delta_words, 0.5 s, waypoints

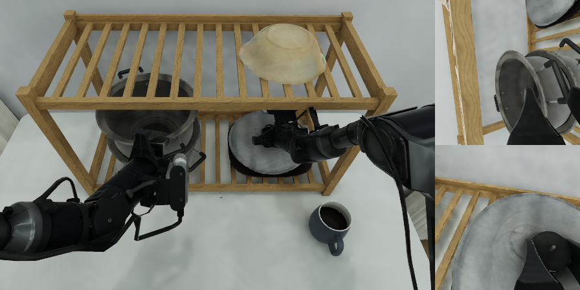R 155 618 522, -18 65 74, 97 0 23, 36. L -100 456 329, 27 45 85, -4 89 -46, 41. Camera 742, 1 79 61, 100 -1 0

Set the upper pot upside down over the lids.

R right 3 up 1 away 1 tipaway 0 open 26 L right 0 tipaway 0 open 1
